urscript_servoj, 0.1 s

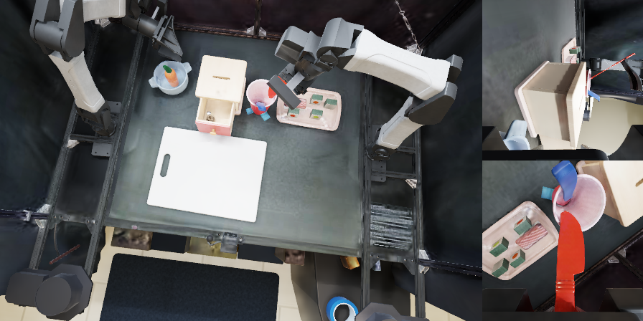R joints -14 97 103 -82 14 -69, 165 -167 238, 30 14 -94, 57 77 29, 22. L joints 73 108 65 -41 71 -4, 235 226 120, -23 -92 -33, -12 -31 94, 45. Camera -294 -23 954, 23 1 -97, 9 -100 1
servoj([-0.2514, 1.7016, 1.7912, -1.4354, 0.2514, -1.1990]) # right
rq_move(181) # right
servoj([1.2780, 1.8832, 1.1377, -0.7236, 1.2399, -0.0697]) # left
rq_move(100) # left

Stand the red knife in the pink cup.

servoj([-0.2565, 1.6585, 1.7890, -1.3290, 0.2711, -1.1924]) # right
rq_move(254) # right
servoj([1.2410, 1.8825, 1.0878, -0.5090, 1.2936, -0.2608]) # left
